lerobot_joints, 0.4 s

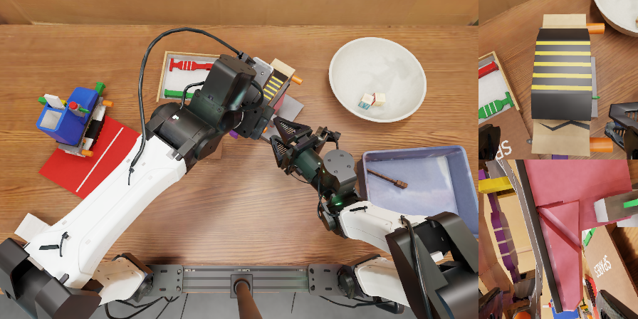R joints 21 87 15 60 -16 99, 334 -71 155, 78 60 -18, -27 7 -96, 64. L joints -37 88 79 -36 -4 -1, 355 -3 262, 60 -38 -71, -56 -83 -3, 78. Camera 55 23 816, 30 -1 -95, 0 -100 1
{"right_j1.pos": 21.0, "right_j2.pos": 86.8, "right_j3.pos": 15.5, "right_j4.pos": 59.8, "right_j5.pos": -16.1, "right_j6.pos": 99.5, "right_grip.pos": 66, "left_j1.pos": -36.5, "left_j2.pos": 88.0, "left_j3.pos": 79.2, "left_j4.pos": -36.5, "left_j5.pos": -3.6, "left_j6.pos": -1.0, "left_grip.pos": 80}

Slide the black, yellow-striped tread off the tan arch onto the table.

{"right_j1.pos": 21.0, "right_j2.pos": 86.8, "right_j3.pos": 15.5, "right_j4.pos": 59.8, "right_j5.pos": -16.1, "right_j6.pos": 99.5, "right_grip.pos": 66, "left_j1.pos": -36.7, "left_j2.pos": 89.3, "left_j3.pos": 79.8, "left_j4.pos": -35.5, "left_j5.pos": -3.3, "left_j6.pos": -1.7, "left_grip.pos": 81}
